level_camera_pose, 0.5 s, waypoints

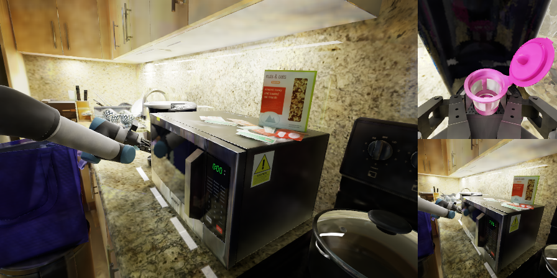R -243 328 948, 84 46 29, 32 1 -95, 36. Camera 403, 1 27 96, 100 -5 0
R439582487584546529532501405036

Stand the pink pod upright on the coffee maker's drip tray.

R442586489584545529532500405000
